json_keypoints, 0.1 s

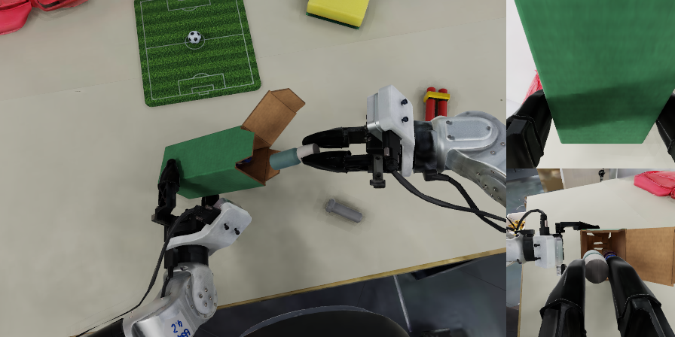R 287 -78 186, 24 94 -24, 96 -27 -8, 18. L 327 70 68, 97 -15 -17, -22 -57 -79, 64. Camera 103 28 672, 34 -7 -94, -20 -98 0
{"right": {"points": [258.0, -191.1, 214.4, 269.1, -73.1, 187.7, 305.5, -83.3, 184.5]}, "left": {"points": [210.4, 88.3, 88.5, 317.9, 46.4, 35.1, 336.8, 94.5, 101.3]}}

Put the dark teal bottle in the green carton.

{"right": {"points": [257.9, -191.4, 215.5, 277.4, -75.5, 189.0, 297.2, -81.1, 187.3]}, "left": {"points": [210.7, 88.4, 88.5, 322.8, 58.3, 51.3, 332.4, 82.9, 85.0]}}
